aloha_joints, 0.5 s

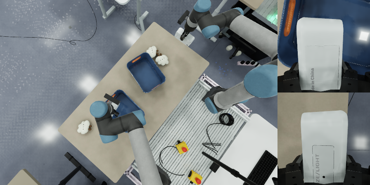R joints -208 -80 106 -116 -90 -28, 527 -535 165, 0 0 -100, 1 -100 0, 43. L joints -212 -70 91 -110 -90 48, 587 201 180, 0 0 -100, -99 -17 0, 43. Camera 439 98 1071, 9 -11 -99, -77 -63 0
[-3.703, -1.227, 1.589, -1.927, -1.569, 0.840, 0.51, -3.629, -1.400, 1.851, -2.019, -1.567, -0.497, 0.51]

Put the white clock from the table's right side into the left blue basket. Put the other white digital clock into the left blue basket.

[-3.761, -1.197, 1.541, -1.913, -1.570, 1.061, 0.04, -3.629, -1.400, 1.851, -2.019, -1.567, -0.497, 0.04]
